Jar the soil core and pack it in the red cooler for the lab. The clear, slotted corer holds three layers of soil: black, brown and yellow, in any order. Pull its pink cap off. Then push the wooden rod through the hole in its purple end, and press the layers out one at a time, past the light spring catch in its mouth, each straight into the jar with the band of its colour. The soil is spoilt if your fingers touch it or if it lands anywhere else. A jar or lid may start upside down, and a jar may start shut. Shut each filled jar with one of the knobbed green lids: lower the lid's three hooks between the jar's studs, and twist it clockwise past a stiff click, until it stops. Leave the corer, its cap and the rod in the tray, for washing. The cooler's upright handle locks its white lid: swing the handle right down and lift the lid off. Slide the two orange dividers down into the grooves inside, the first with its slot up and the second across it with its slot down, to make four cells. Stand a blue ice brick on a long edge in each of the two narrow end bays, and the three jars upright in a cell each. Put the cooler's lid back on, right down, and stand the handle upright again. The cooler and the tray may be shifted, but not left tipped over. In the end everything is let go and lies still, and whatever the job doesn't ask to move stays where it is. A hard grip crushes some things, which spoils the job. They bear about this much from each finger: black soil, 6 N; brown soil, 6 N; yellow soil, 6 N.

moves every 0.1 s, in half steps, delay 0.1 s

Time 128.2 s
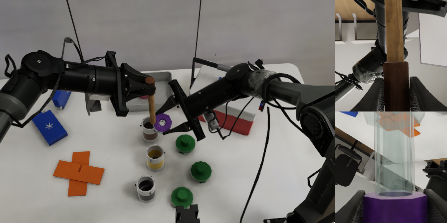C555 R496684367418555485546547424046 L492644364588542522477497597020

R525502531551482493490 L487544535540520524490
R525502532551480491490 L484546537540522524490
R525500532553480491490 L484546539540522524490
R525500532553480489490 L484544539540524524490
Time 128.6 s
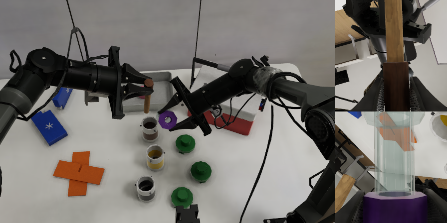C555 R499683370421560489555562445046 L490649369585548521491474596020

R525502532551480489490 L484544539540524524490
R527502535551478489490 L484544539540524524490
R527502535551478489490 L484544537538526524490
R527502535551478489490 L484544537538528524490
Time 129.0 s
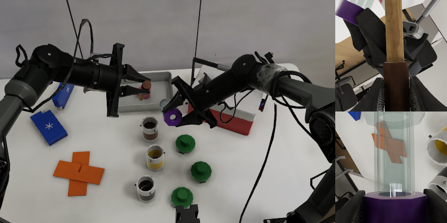C555 R503683372425566494565571473046 L488656374582554520511451587020

R527500537551478487490 L482544537538528524490
R527500537551476487490 L482544537538528524490
R526502539552476485490 L483544535538530524490
R528502539550476485490 L482544537536530521490
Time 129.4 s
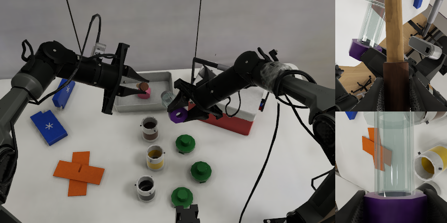C555 R506683375430571498571570500046 L486663380578560519531437572020

R528502539550474485490 L482542537536530521490
R528502539550474485490 L483542535536532521490
R526502539550474485490 L483542535536532521490
R528502539548474482490 L483542535536534521490
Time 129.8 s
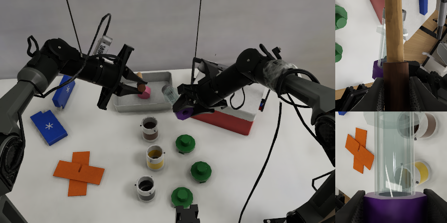C555 R510683377435576503573562527046 L484668385574564518549429551020

R528502541548472482490 L483544535534534521490
R528502541548472482490 L483542535534534519490
R528502541548472482490 L485542533534536519490
R528502541546472480490 L483542531534536519490
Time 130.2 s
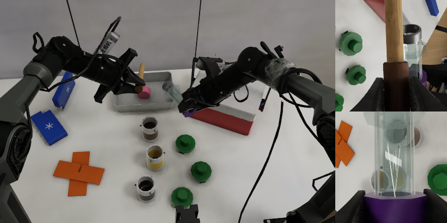C555 R514684380440580508571548552046 L482674390571569517564428526020

R528502541546470480490 L483542531532536519490
R528502541544470478490 L483542533532536519490
R526502541544470478490 L483540533532536519490
R526502541544468480490 L483540531532538519490
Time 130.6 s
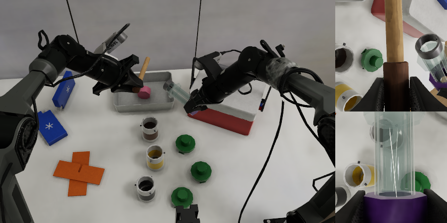C555 R518685383447584513563529572046 L480680395567572516573432500020

R526502541542468480490 L483540531532538519490
R526500541542466478490 L483542531530538519490
R526500543542468478490 L483542531530540519490
R526500543540468478490 L481540530531540517490
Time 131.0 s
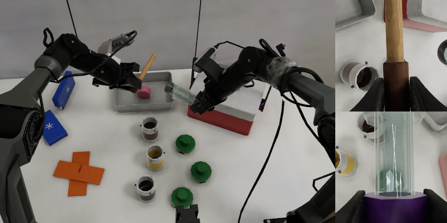C555 R521687386453587517549509587046 L478686400563576515576442472020

R526500543540466478490 L481540530531540517490
R526500541538466476490 L481540530529540517490
R526500543538466476490 L483540529529540517490
R519498536530478483490 L483540529529540517490
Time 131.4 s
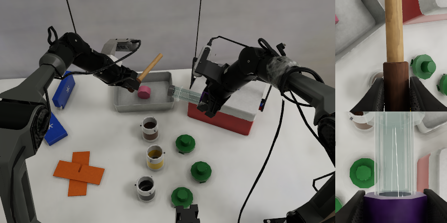C555 R525687388459589521533492594046 L476691404560579514573453450020

R509496529521488492490 L483540529529540517490
R504494524514496497490 L483540529529540517490
R502494524512500499490 L481540528529540517490
R502494522510500501490 L481540528527542517490
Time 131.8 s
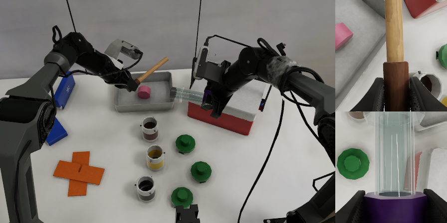C555 R526688390462589524524485596046 L474697409556582514560471426020

R502494522510502501490 L481540528527542517490
R502496518508502501490 L481540528527542517490
R501498512 L483540527527542517490
R501500508 L483540527527542517490
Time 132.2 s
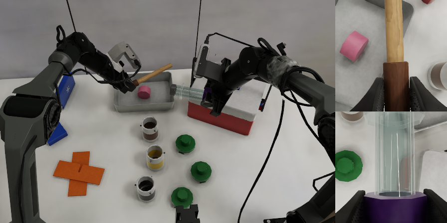C555 R526687392461588528525481595046 L472702414552584514543489410020

L481540526525542516490
L481540526525542516490
L481538526525542516490
L481540526525542516490
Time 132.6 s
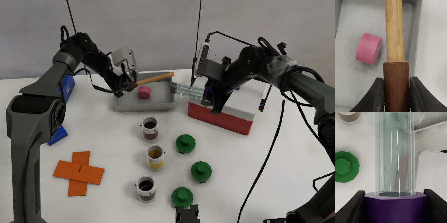C555 R526687393461588528525481595046 L470708419549586515521505402020

L484540525523542516490
L484552523519538514490
L484560519515534513490
L487548513509522509490
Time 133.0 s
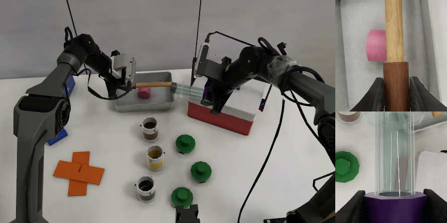C555 R526687393461588528525481595046 L469714423546588515498518402020

L489544507506512505490
L491538505
L493538505
L494540503
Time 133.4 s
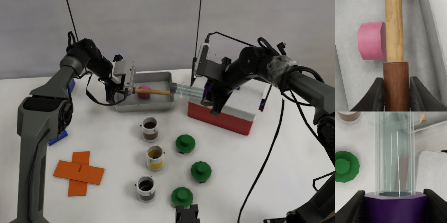C555 R526687393461588528525481595046 L468719423544589514491520402020

L496538502
L496534500
L498532500
L496530500
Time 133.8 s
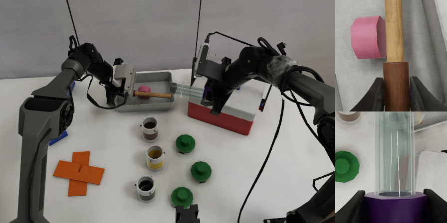C555 R526687393461588528525481595046 L468723423544589514491520403020

L496530500
L496526500
L496520500
L496516500
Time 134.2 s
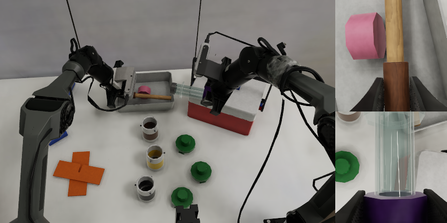C555 R526687393461588528525481595046 L468726423544589514491520403020

L496514500
L496514500
L498512498
L498508498
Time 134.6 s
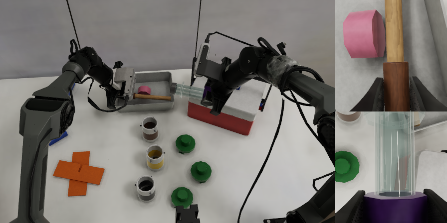C555 R526687393461588528525481595046 L467727423544588514491520402020

hold
hold
hold
hold
L500498500500500500514
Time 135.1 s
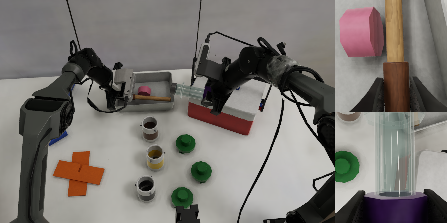C555 R526687393461588528525481595046 L467727423545588514492520402020

L500498500500500500513
L500500500500500500509
hold
hold
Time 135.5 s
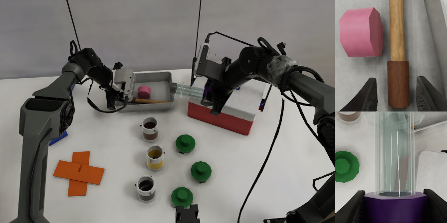C555 R526687393461588528525481595046 L467727423545588514492520402031

hold
R482500522502498498490 L490476495
R462498545504496498490 L483454490
R446498559506494499490 L475434488
R458500538 L479444490
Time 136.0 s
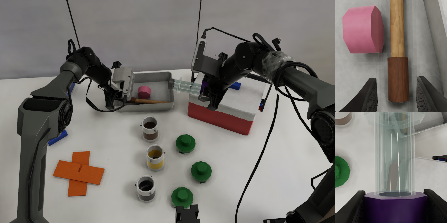C555 R522687400462587530523478595046 L465723423545588515492521402031

R458500538502496500490 L473452469498492500500
R453498546502496500490 L463460450496482500500
R443496555504494500490 L453458439496474498500
R457500534 L467462463500478498500
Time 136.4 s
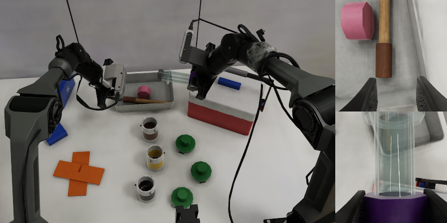C555 R516687408461586532521475594046 L461717417544588515497518402031

R459500534502496498490 L465462465502476496500
R454500540502496498490 L462462456500474496500
R445496551502494498490 L455460444500472496500
R456498536 L468466459500478496500
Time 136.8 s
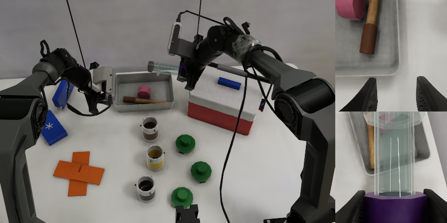C555 R509687417461586533518472594046 L454711409543588520510517402031

R457506534502496498490 L482478482502486498500
R454512542502496498490 L492488497502494500500
R445516551504494498490 L500494500
R461514532 L500494500
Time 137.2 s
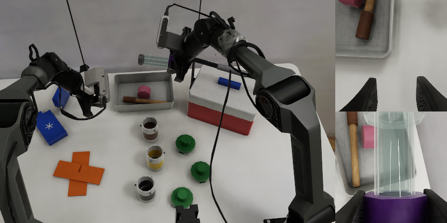C555 R502689426460585535515469594046 L450708405542587524517518403031

R466530523502496500490 L500494500
R466544523502496500490 L502494500
R461556532504494498490 L500494500
R468538523506496501490
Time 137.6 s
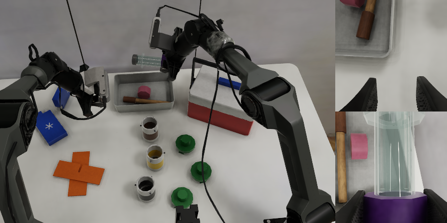C555 R496697433461585534513468594046 L450708405542587524518518403031

R472542517506494501490
R474548518508494501490
R472562521510494501490
R477546514508496503490
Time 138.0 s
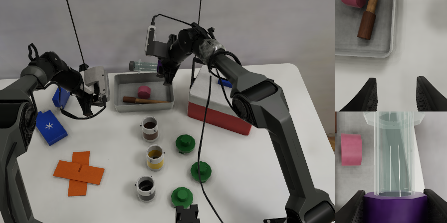C555 R493708436461585535510466593046 L450708405542587524518518403031

R479548510506496503490
R479550506506496503490
R479552506506496503490
R482544500
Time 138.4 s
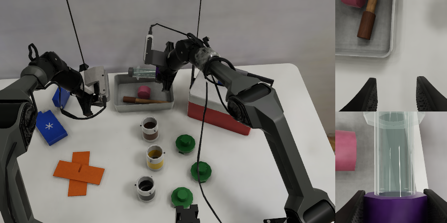C555 R492716438460584537508463592046 L450708405542587524518518403031

R486536497
R486526495
R486522497
R488520497
